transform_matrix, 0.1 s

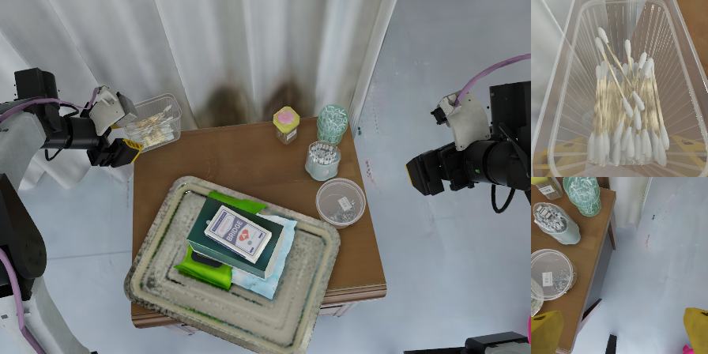R 312 -265 210, 50 17 -85, 33 -94 0, 86. L 468 271 85, 30 -66 -69, -92 -39 -2, 57. Camera 16 26 847, 41 -1 -91, -7 -100 -2
right matrix: 0.803 0.332 0.496 0.312 0.285 -0.943 0.170 -0.265 0.524 0.004 -0.851 0.210; gripper: 0.086
left matrix: 0.256 -0.919 0.299 0.468 -0.637 -0.393 -0.663 0.271 0.727 -0.020 -0.686 0.085; gripper: 0.057

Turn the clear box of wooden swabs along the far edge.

right matrix: 0.802 0.333 0.497 0.312 0.285 -0.943 0.172 -0.265 0.526 0.004 -0.851 0.210
left matrix: 0.108 -0.983 0.150 0.464 -0.583 -0.185 -0.791 0.261 0.806 -0.002 -0.593 0.083; gripper: 0.053
